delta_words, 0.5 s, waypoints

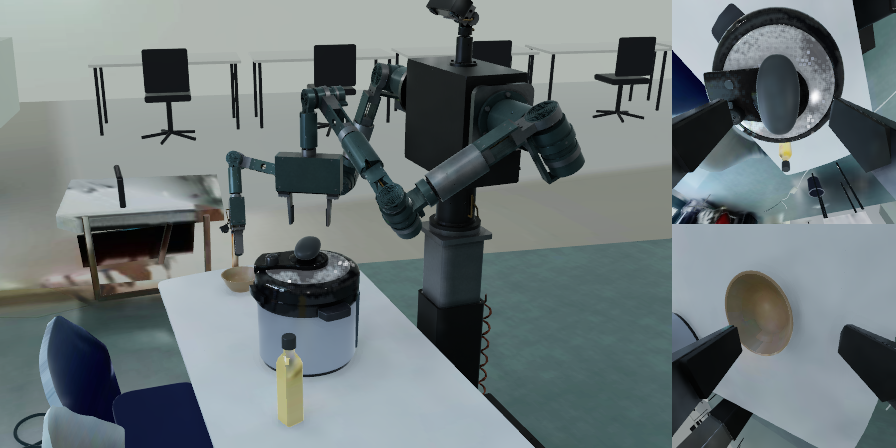R -295 873 2161, 7 91 -42, -16 42 89, 80. L -62 605 1695, 0 100 0, 99 0 -17, 80. Camera 966, 0 34 94, 100 0 0

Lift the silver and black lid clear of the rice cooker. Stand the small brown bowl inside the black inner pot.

R down 4 near 1 close 9 L left 6 down 24 near 6 tipaway 0
